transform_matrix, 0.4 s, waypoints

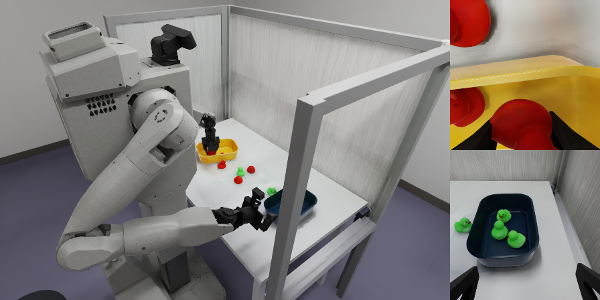R 282 -351 186, 94 -2 -34, -1 -100 2, 89. L 431 261 50, 1 0 -100, -87 50 -1, 45. Camera -279 -844 966, 49 67 -56, 81 -59 0
right matrix: 0.343 -0.010 0.939 0.282 0.013 -1.000 -0.016 -0.351 0.939 0.018 -0.343 0.186; gripper: 0.089
left matrix: -0.498 -0.867 0.008 0.431 -0.867 0.498 -0.002 0.261 -0.002 -0.008 -1.000 0.050; gripper: 0.045

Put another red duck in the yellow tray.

right matrix: 0.343 -0.011 0.939 0.282 0.012 -1.000 -0.016 -0.351 0.939 0.017 -0.343 0.186
left matrix: -0.506 -0.863 0.002 0.427 -0.863 0.506 0.001 0.260 -0.002 -0.001 -1.000 0.021; gripper: 0.060
